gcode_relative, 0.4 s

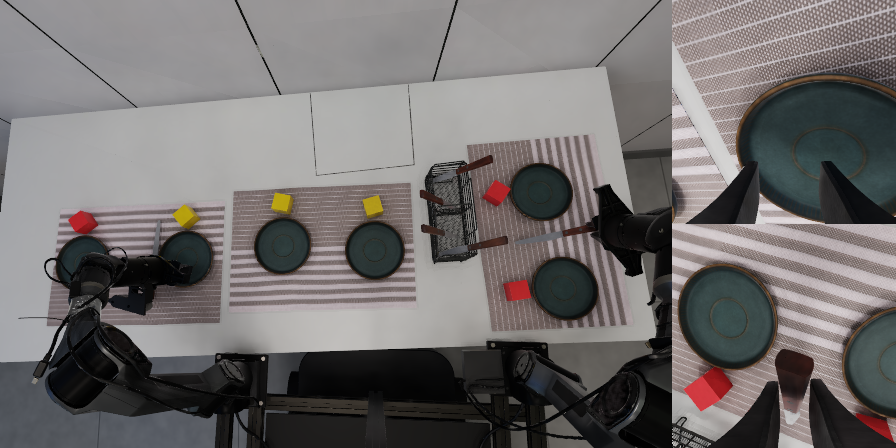R 267 -440 172, 24 -2 -97, -93 -29 -22, 15. L 245 441 65, 11 -26 -96, 30 93 -22, 33. Camera 146 -9 979, 20 8 -98, -5 -99 -9

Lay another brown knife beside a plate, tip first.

T1 G91 G1 X-13.4 Y-21.8 Z-30.1 A4.8 B0.3 C-4.0 S9.4
T2 G91 G1 X14.3 Y-46.1 Z5.0 A-5.1 B-1.9 C-6.1 S34.2
